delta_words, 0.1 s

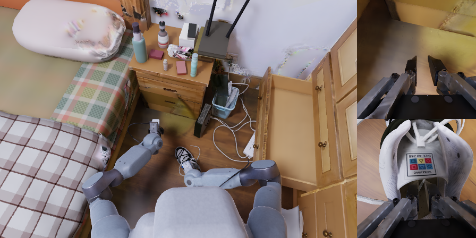R 111 1401 353, 9 94 34, 86 -24 45, 12. L -124 1297 627, 0 74 67, 100 0 1, 19. Camera 1448, 1 88 47, 100 -1 0

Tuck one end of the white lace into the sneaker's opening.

R left 1 up 12 near 9 tipnear 1 open 1 L right 0 open 1
